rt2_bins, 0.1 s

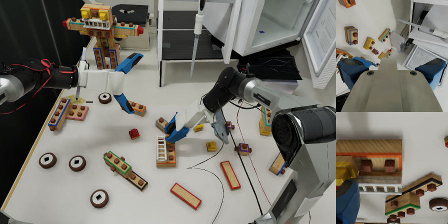R 316 -62 70, 1 51 -86, -100 -1 -1, 15. L 405 34 217, 39 -82 -43, 56 -16 81, 47. Camera -136 -16 705, 66 -5 -75, -3 -100 5

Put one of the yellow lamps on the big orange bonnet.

0 128 128 128 128 128 128 255 128 128 128 128 128 128 170
